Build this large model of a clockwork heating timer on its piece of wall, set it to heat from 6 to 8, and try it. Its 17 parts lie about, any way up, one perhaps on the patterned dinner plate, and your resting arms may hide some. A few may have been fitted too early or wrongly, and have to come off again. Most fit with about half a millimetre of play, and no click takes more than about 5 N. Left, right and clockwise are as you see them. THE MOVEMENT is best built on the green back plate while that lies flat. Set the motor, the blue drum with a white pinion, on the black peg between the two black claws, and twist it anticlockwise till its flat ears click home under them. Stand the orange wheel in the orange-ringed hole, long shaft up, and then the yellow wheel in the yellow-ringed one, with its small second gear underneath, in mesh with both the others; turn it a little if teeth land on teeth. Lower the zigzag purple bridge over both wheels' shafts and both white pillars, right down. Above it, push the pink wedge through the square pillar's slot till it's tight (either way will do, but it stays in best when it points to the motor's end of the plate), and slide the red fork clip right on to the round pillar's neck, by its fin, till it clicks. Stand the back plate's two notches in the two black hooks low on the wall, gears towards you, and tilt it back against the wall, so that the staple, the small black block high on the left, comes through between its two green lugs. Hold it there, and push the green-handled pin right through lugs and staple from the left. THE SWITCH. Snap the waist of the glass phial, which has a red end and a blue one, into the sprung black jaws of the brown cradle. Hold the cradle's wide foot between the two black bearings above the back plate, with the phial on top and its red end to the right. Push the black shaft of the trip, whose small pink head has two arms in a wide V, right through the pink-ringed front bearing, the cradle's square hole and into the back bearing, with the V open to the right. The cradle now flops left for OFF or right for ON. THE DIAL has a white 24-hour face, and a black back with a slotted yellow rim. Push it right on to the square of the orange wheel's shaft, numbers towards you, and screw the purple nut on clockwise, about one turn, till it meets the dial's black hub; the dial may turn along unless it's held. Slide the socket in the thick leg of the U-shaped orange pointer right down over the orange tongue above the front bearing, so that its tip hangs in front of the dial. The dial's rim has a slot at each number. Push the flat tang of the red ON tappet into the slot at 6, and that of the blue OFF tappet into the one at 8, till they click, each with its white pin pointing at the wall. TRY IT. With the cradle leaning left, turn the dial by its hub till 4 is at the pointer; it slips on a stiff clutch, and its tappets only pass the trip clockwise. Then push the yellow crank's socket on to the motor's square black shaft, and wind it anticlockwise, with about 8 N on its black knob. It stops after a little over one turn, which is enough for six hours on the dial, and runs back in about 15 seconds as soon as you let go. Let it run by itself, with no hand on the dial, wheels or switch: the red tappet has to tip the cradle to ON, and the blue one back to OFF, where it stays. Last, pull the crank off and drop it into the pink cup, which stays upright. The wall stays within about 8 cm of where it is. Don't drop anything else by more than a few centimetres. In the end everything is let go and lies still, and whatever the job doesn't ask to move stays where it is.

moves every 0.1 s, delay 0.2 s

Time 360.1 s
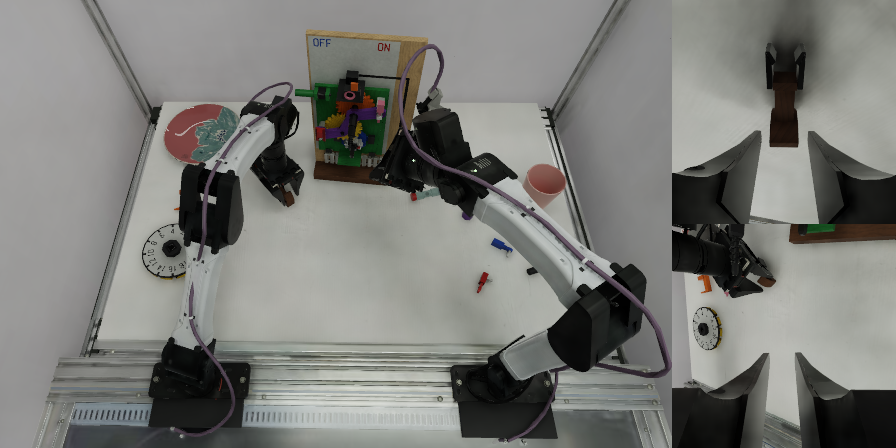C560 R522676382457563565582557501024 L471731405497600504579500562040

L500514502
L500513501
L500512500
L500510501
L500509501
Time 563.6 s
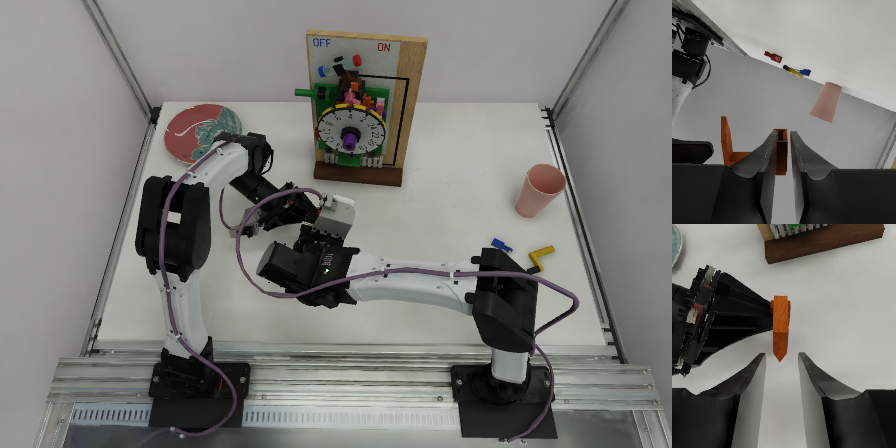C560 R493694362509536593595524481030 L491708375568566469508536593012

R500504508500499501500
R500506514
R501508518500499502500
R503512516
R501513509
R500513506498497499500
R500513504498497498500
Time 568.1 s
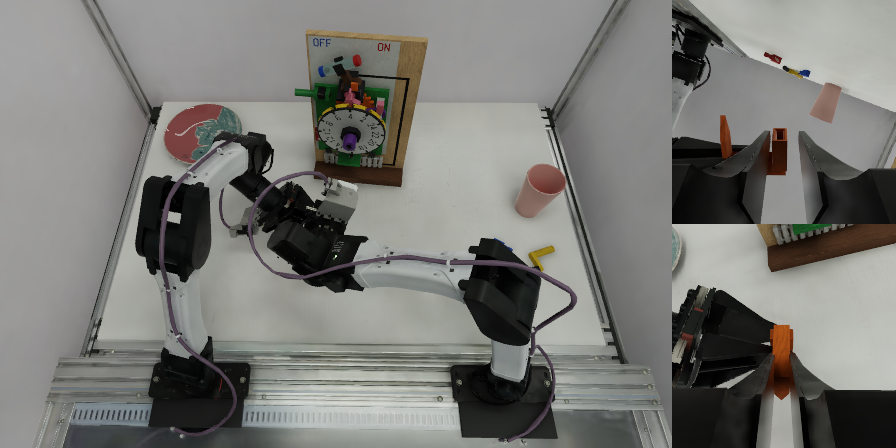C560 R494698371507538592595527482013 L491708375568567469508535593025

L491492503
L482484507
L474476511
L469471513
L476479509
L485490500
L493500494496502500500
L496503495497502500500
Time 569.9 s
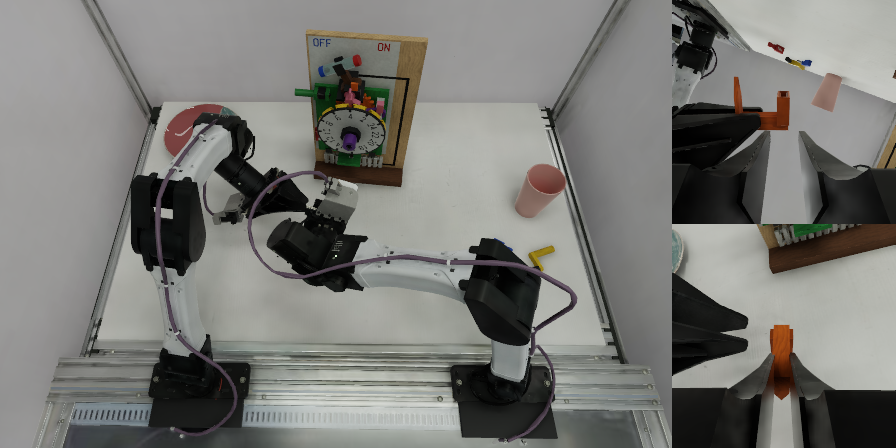C560 R493697372507537593594528482013 L484699378568566468510535593025

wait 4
L504487517513500498500
L508474535527500495500
L512455550541500493500
L514442557549500491500
R502479510502499498490 L515426554552501490500
R503458521504498496490 L516413550555501489500
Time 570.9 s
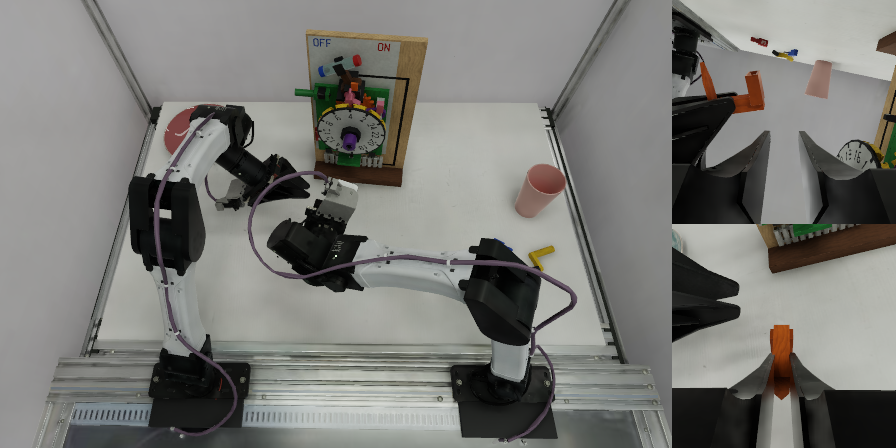C560 R493698372507537593594528482013 L485695387570569482510516598025

R507436530506497494490 L516400544556501488500
R509417536508497495490 L515394537556501487500
R514409533510496494490 L515385528556502487500
R519405529510496493490 L515378520557503487500
R525402524511496492490 L513403510544503489500
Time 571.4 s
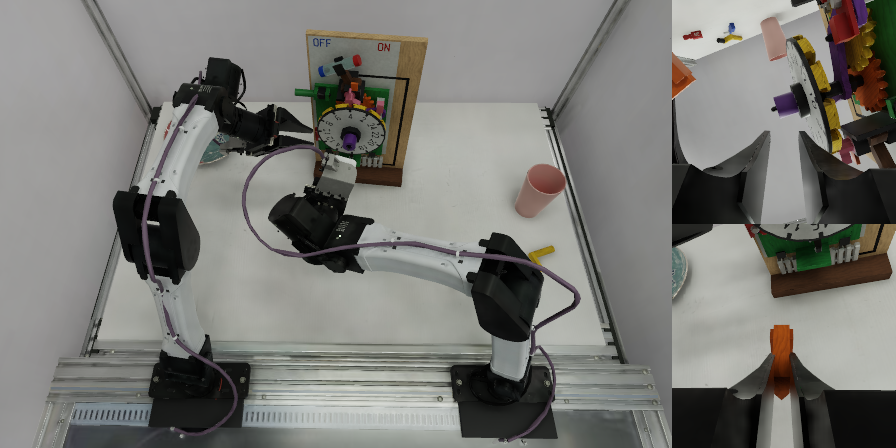C560 R496684381508533594596521484013 L488668406577560523508455589025

R529399523512496492490 L512430501531504492500
R536401519512497491490 L510456495519504494500
R540401517512498490490 L510469494513504495500
R540405515513498490490 L510472494512504496500
R540411514513499490490 L510472493512504496500
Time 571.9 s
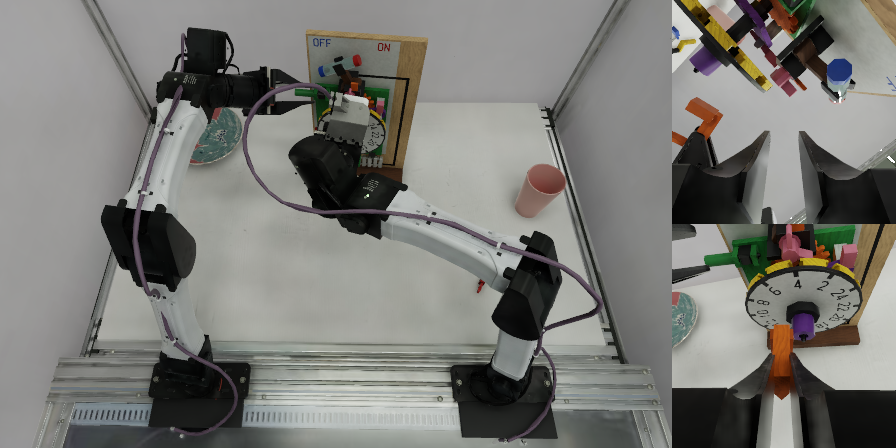C560 R504658390509523597598513488013 L489650410579547539505432573025

R526436521512499490490 L509474493511504496500
R512454530512499493490 L506477494509503497500
R494484544511499495490 L502482496507501498500
R478510556510499495490 L500491499504500499500
R477515545507499496490 L499498501
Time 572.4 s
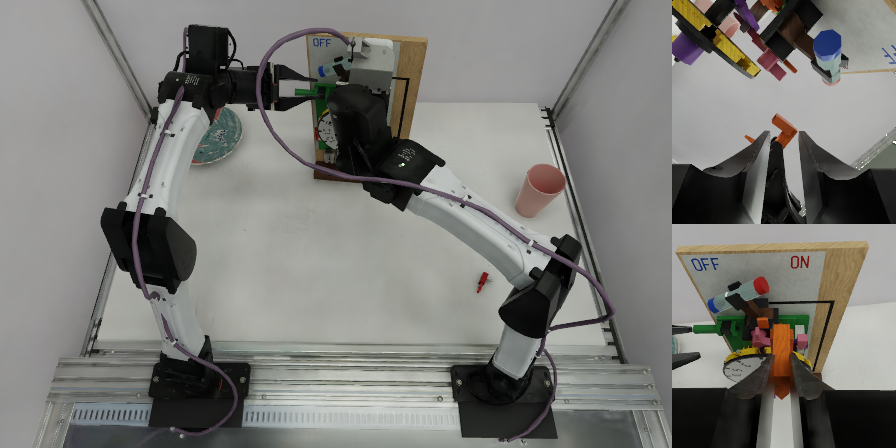C560 R515636399513511599599502487013 L491645408582541539505426567025

R483505527506498498490 L499503502
R493482508507497503490 L499505502
R499470504508497507490 L499505502
R499471504508497508490 L499505502
R499471504508498508490 L499505502
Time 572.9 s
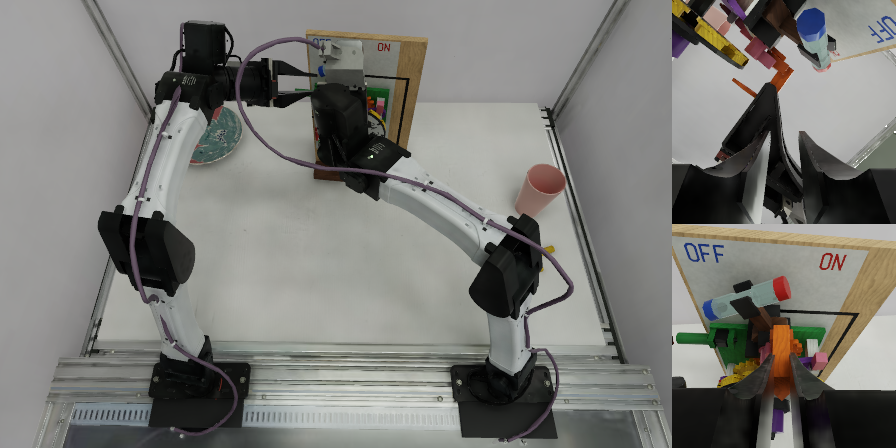C560 R510647410515509598599491486013 L491642408583539541504423564025

R499472504508498508490 L499505502
R499474504508498508490 L500505502
R499482502506498506490 L500505502
R500491501503499503490 L500505502
R502496499 L499504502
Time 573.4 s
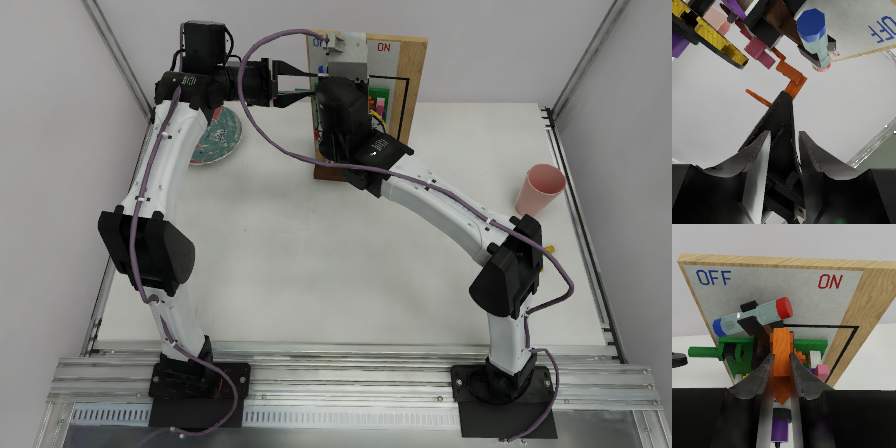C560 R509642411512505599599497488013 L491642408583539541504423564025

R502500497 L499504502
R501501496 L500504502
R501502496 L500504502
R501502497 L500503502
R501501497 L500503502
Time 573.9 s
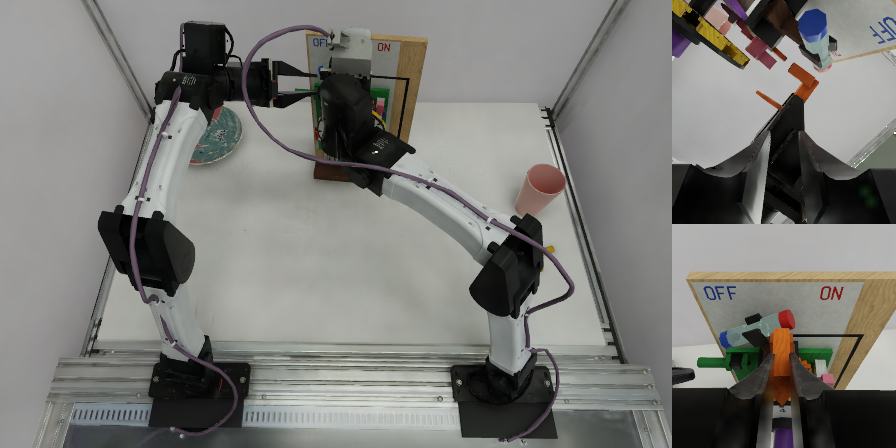C560 R509640412512502599599500488013 L491642408583539540504424565025

R502501498 L500503502
R502501498 L500503502
R502500499 L500502502
R502499499 L500502501
R502498499 L499501501
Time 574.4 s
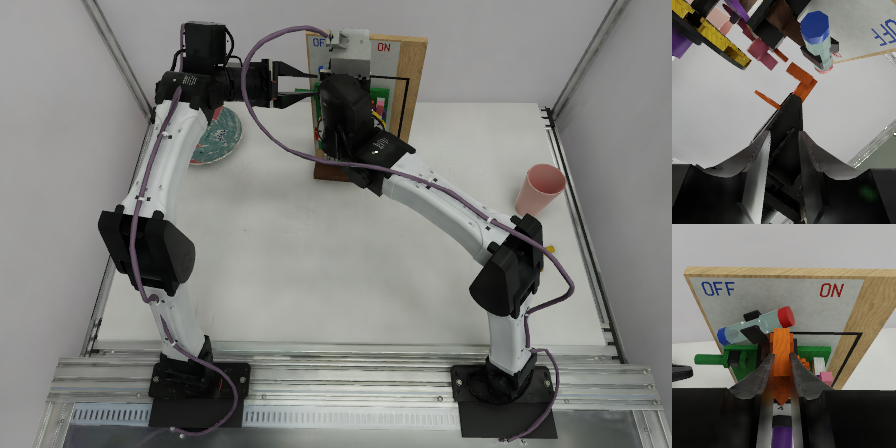C560 R509641412512504599599499488013 L491643408583539540504424565025

R502498499
R502498499
R502498499
hold
hold
hold
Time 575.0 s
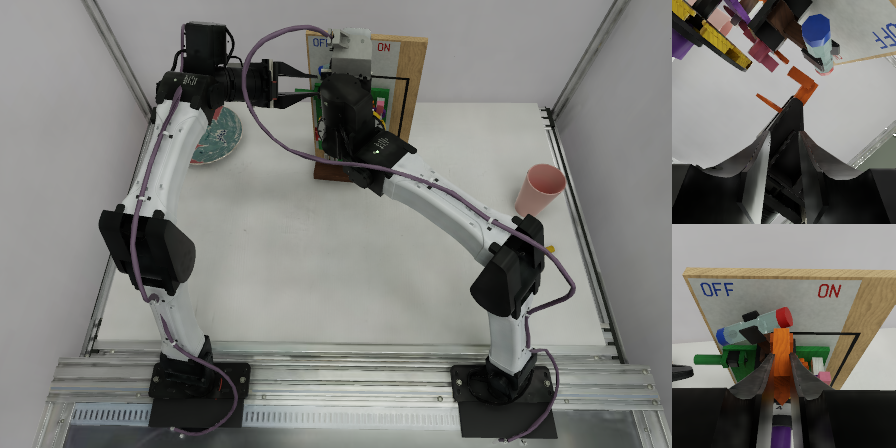C560 R510640412512503599599499488013 L491643408583539540504424565025

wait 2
R499504501503500501490
R498507502507501501490
R498509502510501502490
R497507502509501502490
R497501501507500502490
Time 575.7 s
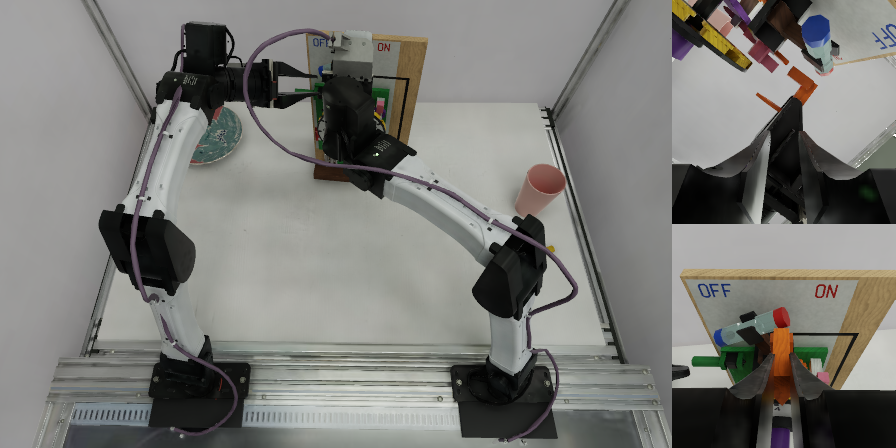C560 R511642412513500599599499487013 L491643408583540540504424565025

R497499500504500501490
R497500500
R496503500
R495505499
R495506500
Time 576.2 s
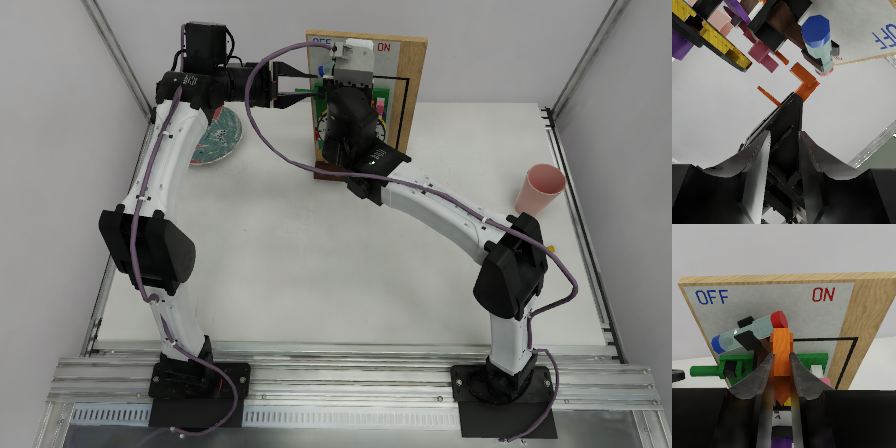C560 R511640413514494599599502486013 L491643408583540540504424565025

R496506500
R496504500
R496504499
R497503500
R497503500
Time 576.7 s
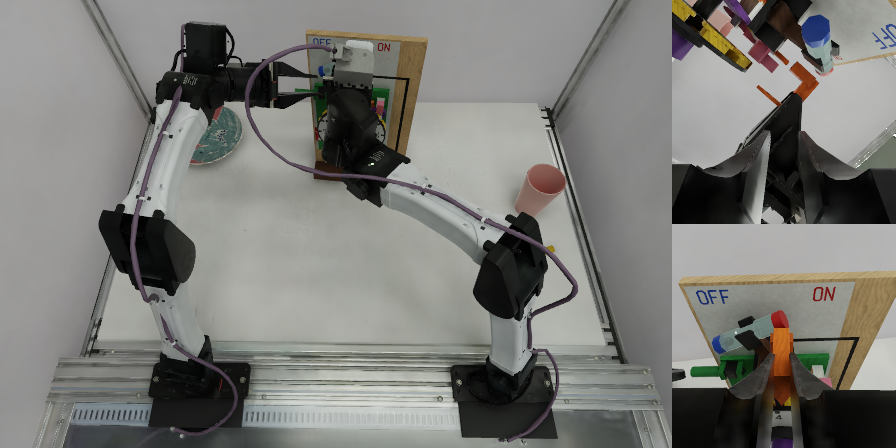C560 R511641413514494599599502486013 L491643408583540540504424565025

R499502501
R499502501
R499502501
R500502501
R500502501
R500502501
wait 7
R499504500
R499505500499501498490
R499507500
R499509500
R498510500
R498511500
R498510500
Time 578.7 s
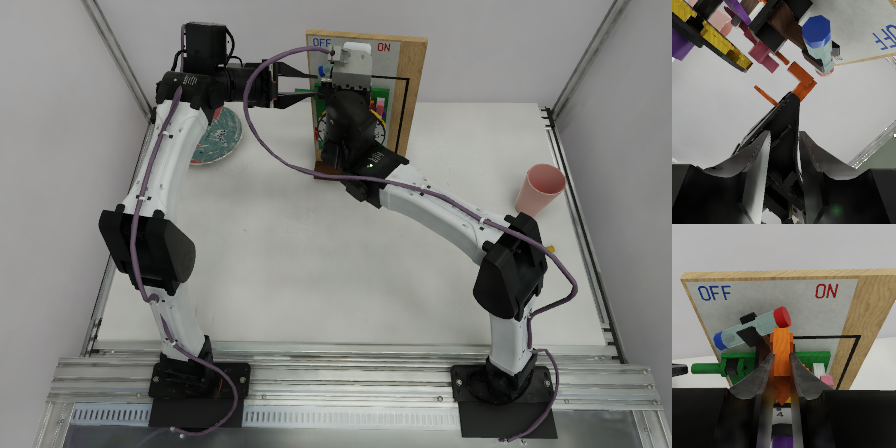C560 R510643412514495599599500486013 L491643408583540540504424565025

R498513500
R499512500
R499510500
R499508500
R499507500
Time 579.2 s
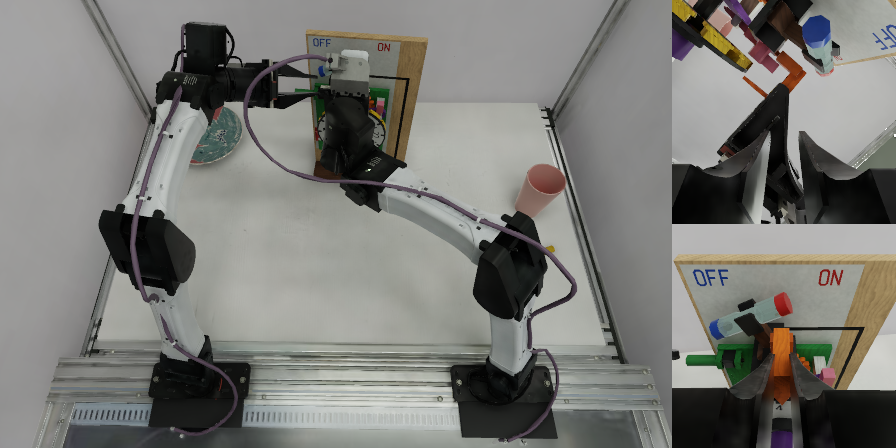C560 R510646412514495599599499486013 L491643408583540540504424565025

R499505499
R499505500
R499505500
R499504500
R499504500
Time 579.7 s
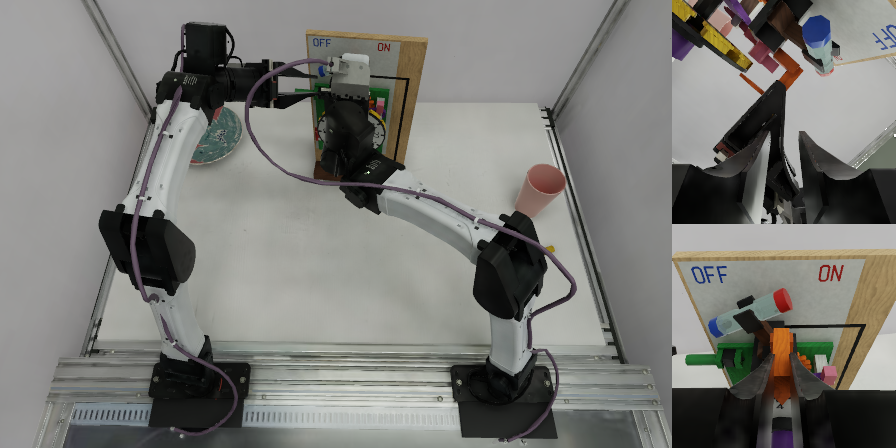C560 R510647412514494599599500486013 L491643408583540540504424565025

R499504500
R499504500
R499504500
R499504500
R499504500
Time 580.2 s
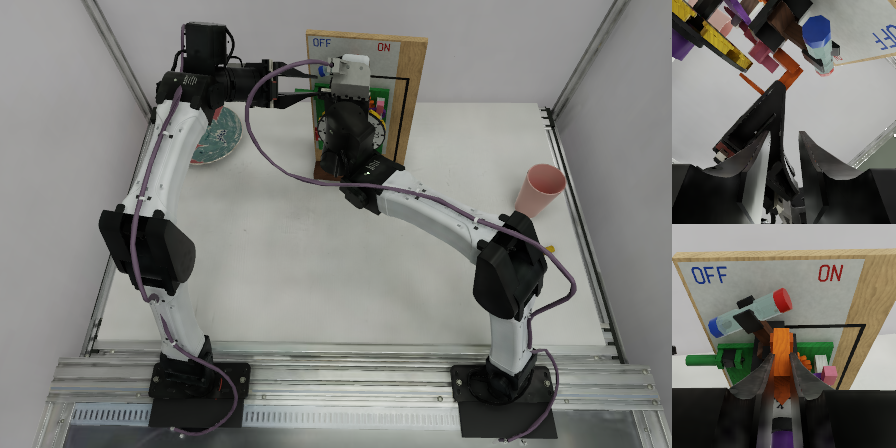C560 R510647412514494599599501486013 L491643408583540540504424565025

R499504500
R499504500
R499504500
R499504500
R499504500
R499503500
R499503500
R499503500
R499503500
R499503500
R499503500
R499503500
R499503500
R499503500
R500503500
R499505501
R499508501498500498490
R499511501497500497490
R499514501496500496490
R498516501496500495490
R498519502495500494490
R498522502494500494490
R498524503493500493490
R498526503493500493490
R498529503492500492490
R497532503492500491490
R497534503491500490490
R497537504490500489490
R497540504489501489490
R496542504489501488490
R496545504488501487490
R500500500500500500490
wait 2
R500503500
R500502500
R500502500
R500502500499500499515
R500502500499500499515
R500502500499500499514
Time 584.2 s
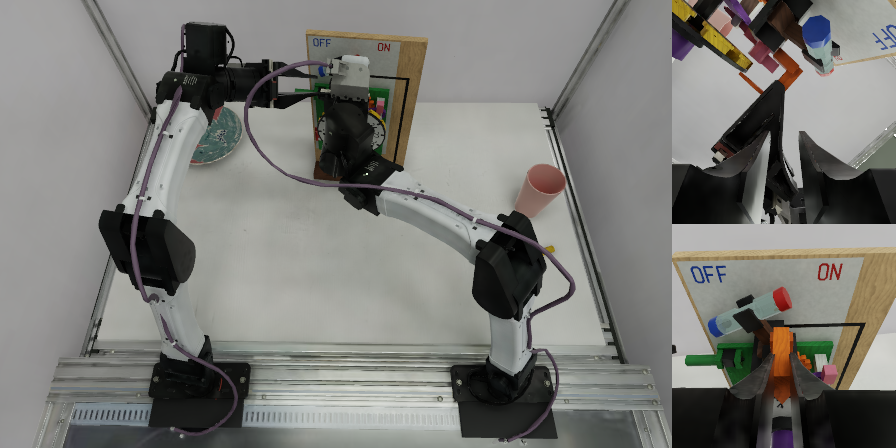C560 R510647412515494599599501485013 L491643408583540540504424565025

R501495501
R504484500504500504500
R505481500505500505500
R505481500505500505500
R505482500505500505500
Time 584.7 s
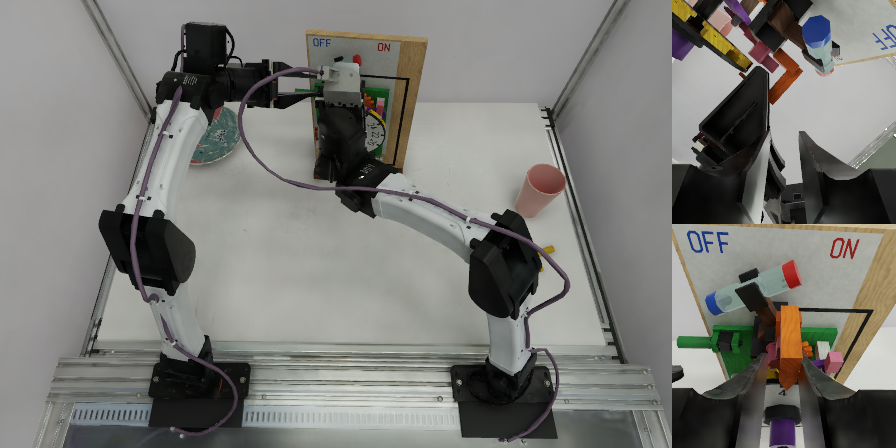C560 R508653412514498599599495485027 L491643408583540540504424565025

R504483500504500505500
R504485499503500504500
R503488498502500503500
R503488498
R503489498
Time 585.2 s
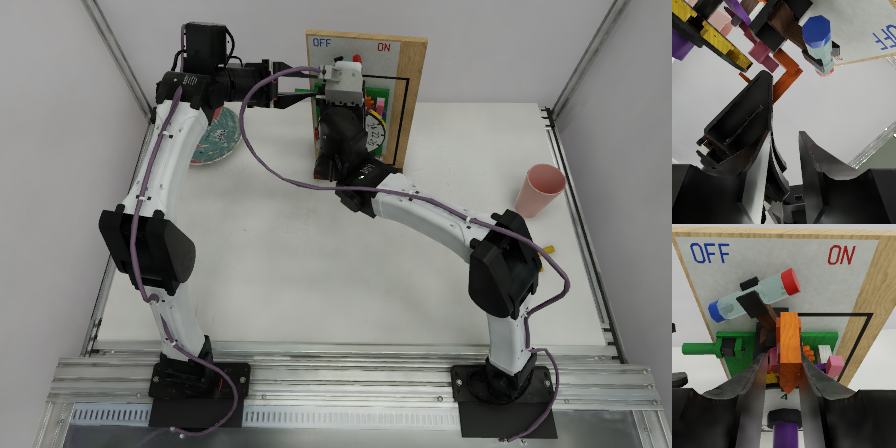C560 R508651412515496599599498485027 L491643408583540540504424565025

R502491499
R501495500
hold
R499502501
R499503501
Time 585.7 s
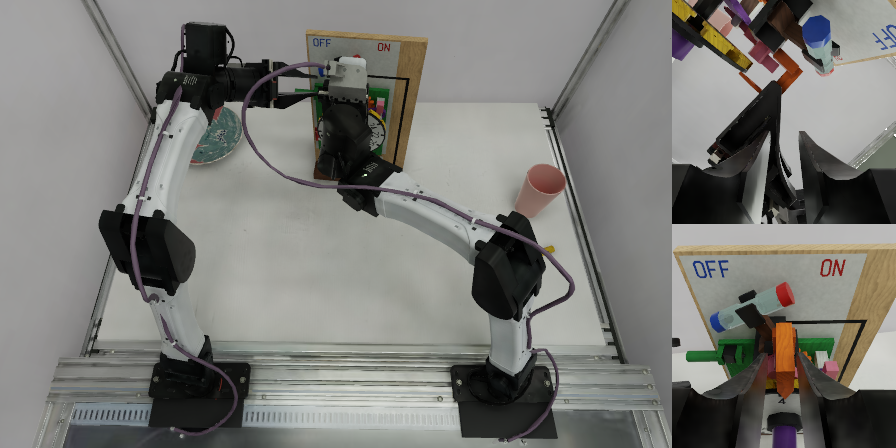C560 R509648411515494599599500485027 L491643408583540540504424565025

R499503501
R499503501
R499503501
R499503501
R500504501
R500504501
R500504501
R500504501
R500504501
R500504501
R499503501
R500503501
R500503501
R500502501
R498504487
R495505473
R497507464
R499502459500500500500
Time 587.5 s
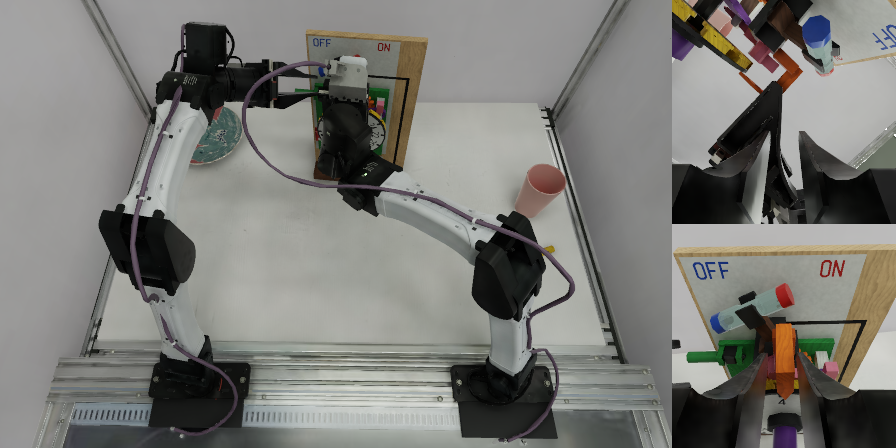C560 R509648411515495599599500485027 L491643408583540540504424565025

R511499469499500501500
R524502483498501501500
R534511493495501500500
R537521498493500499500
R538528499490500498500 L510504487510506509509
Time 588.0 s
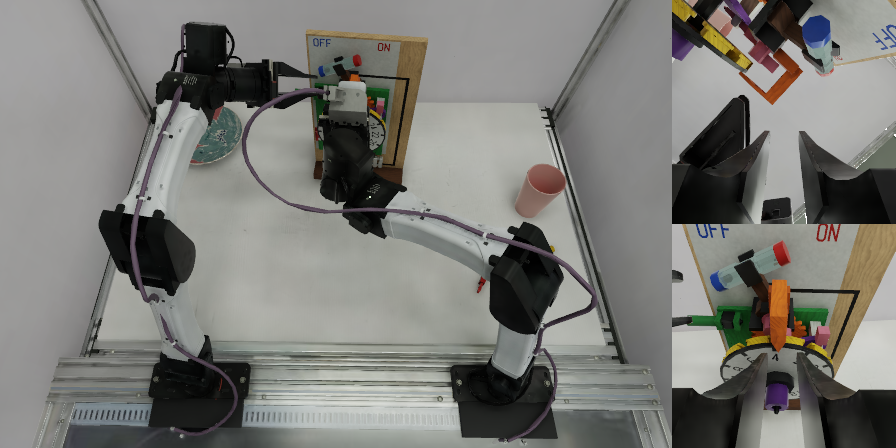C560 R512653401513499599599497487027 L491643408583540540504424565025

R534531498489498498500 L520508474520511518509
R531532494488498499500 L525512462529516527506
R531534491488497500500 L527511453534520531500
R532536489487498500500 L519509451537522533500
R533538487487498501500 L511509454539523534500
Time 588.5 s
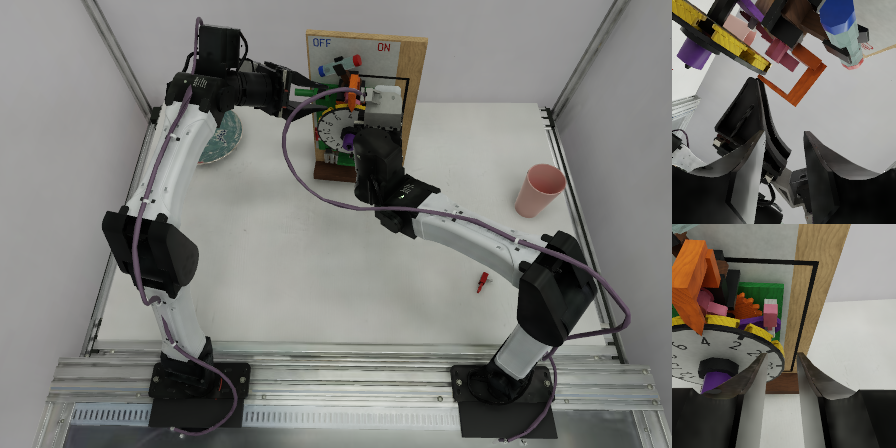C560 R527663401515511598599493485027 L499648400580547538527416547034

R533538485487499502500 L504510457539524535500
R533540482486500502500 L500512458538525536500
R533541480486501503500 L494512458538527537500
R533542478485501503500 L489511460537529537500
R533543475485502504500 L488506473527521528500
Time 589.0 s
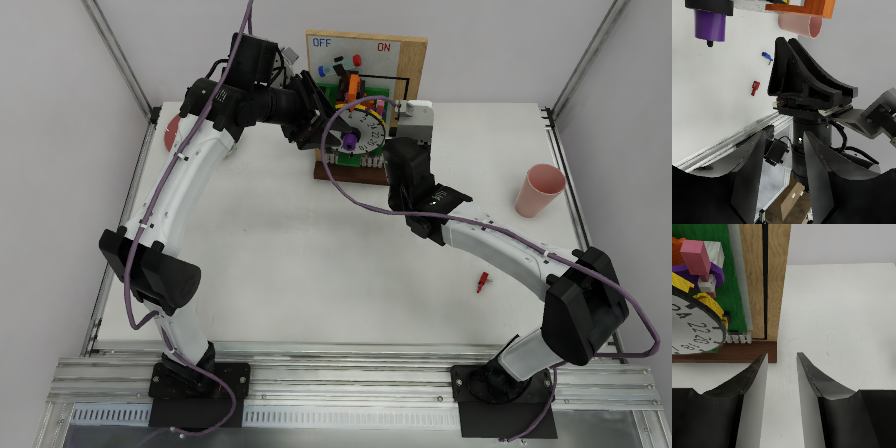C560 R540674398516525596599492486027 L504651385572558537563422500034

R532544472484502504500 L488502486518512518500
R531544469484503505500 L490501496509505510500
R531545467484503505500 L492501499504501506500
R531545465483504505500 L495500498502501503500
R530545463483505506500 L497498498
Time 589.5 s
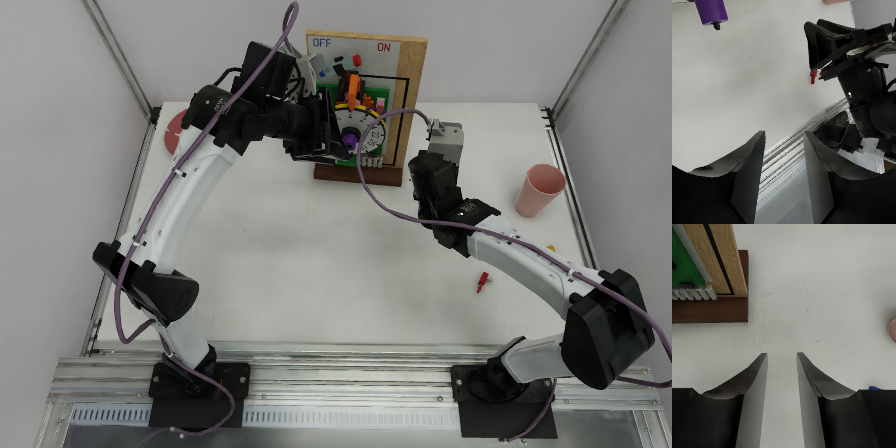C560 R554689389518543589598493483027 L502653376565566538576445466034

R528545460483506506500 L499497498
R527546457483507506500 L499496499
R526546454482507507500 L500496499
R526545453482508507500 L501496499
R525544451482509507500 L501498500
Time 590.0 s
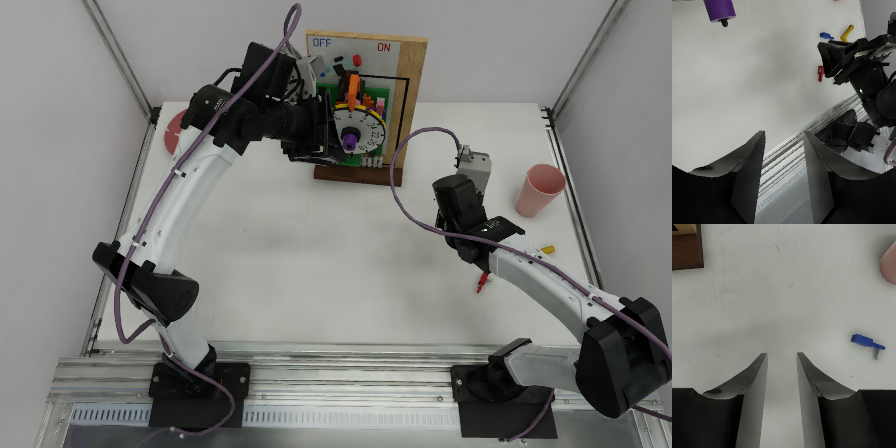C560 R567705374521562576597497475027 L501653376563567539577447465034

R523545449482509507500
R520545447481510508500
R519544445481511508500
R517542443481512508500
R515541442481512508500
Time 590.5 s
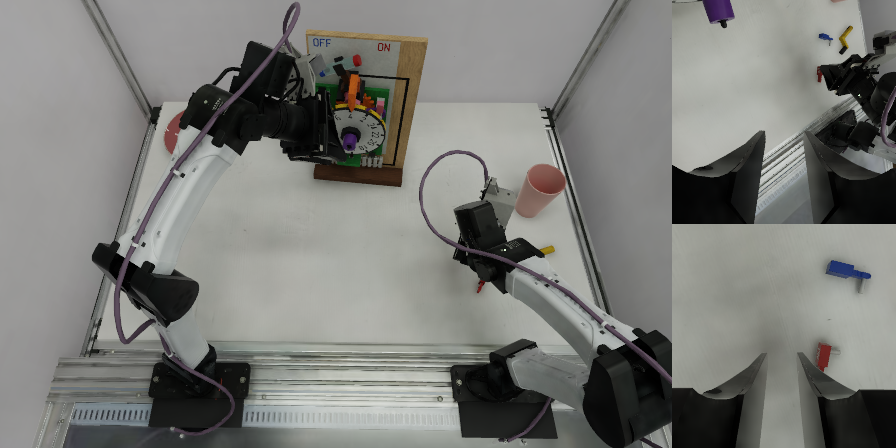C560 R576718357523578559593500463027 L501653376563567539577447465034

R510530456485509506500
R505520472490505503500
R501512485494502501500
R501509491496501500500
R502509491496500499500
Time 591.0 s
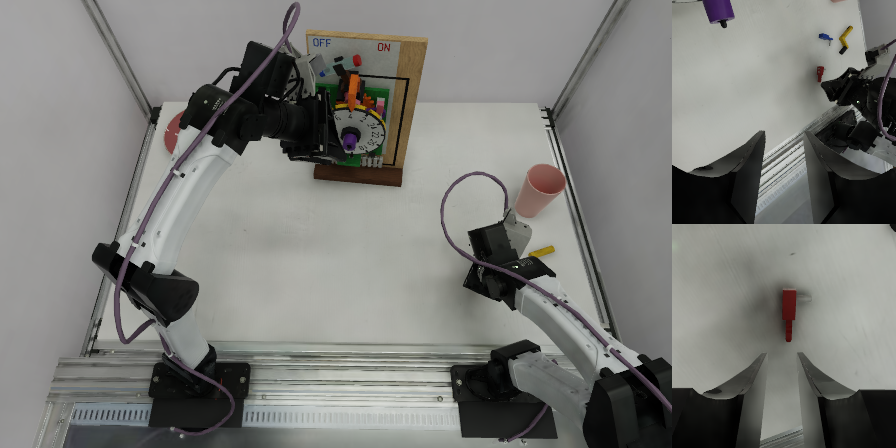C560 R580726344522586546589502454027 L501653376563567539577447465034

R502509491496500499500
R502508492496500499500
R501505495
R501502498
hold
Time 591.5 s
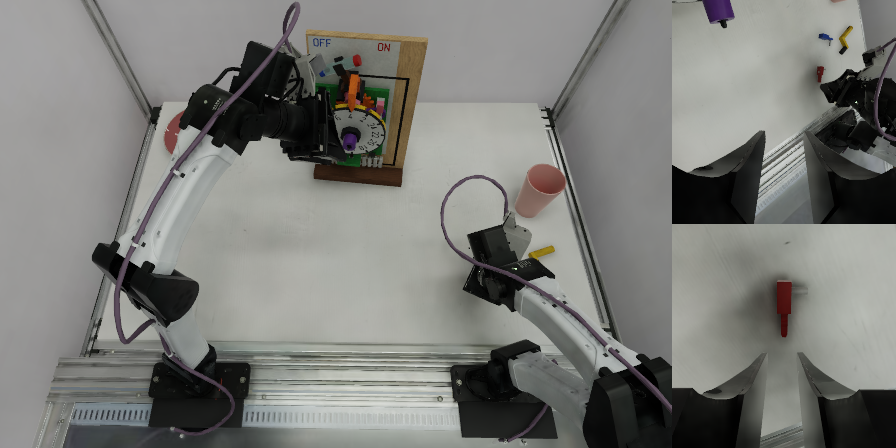C560 R580728342522587543588500453027 L501653376563567539577447465034

hold
hold
hold
hold
hold
